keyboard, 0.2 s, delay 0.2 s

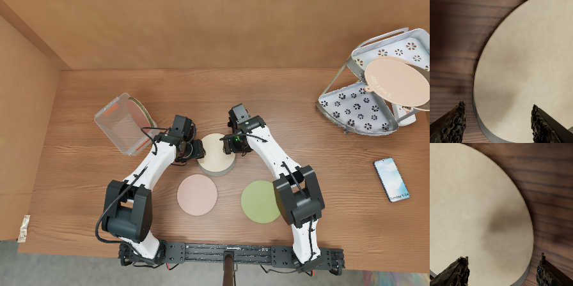R 10 907 229, -31 95 -4, 94 32 14, 50. L -125 907 210, 30 95 6, 94 -31 14, 49. Camera 945, -6 96 27, 100 6 0

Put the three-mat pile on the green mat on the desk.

R> f2 L> f2 x1
